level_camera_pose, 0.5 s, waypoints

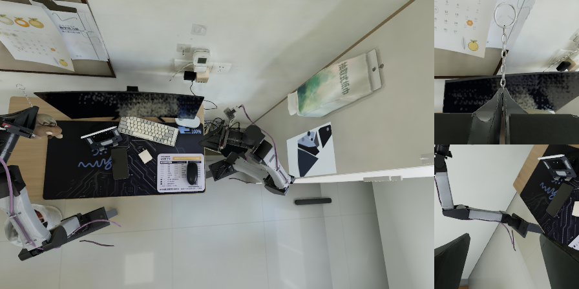R 143 909 202, -96 15 22, 23 86 45, 81. L -411 822 256, 28 -5 96, 89 -37 -28, 1. Camera 1347, 21 96 19, 98 -21 0
R536727300404515522523586545081 L397705314528495596589463472001

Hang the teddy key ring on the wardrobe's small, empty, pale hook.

R521708290406466502468592524080 L437678308545446571562461432000
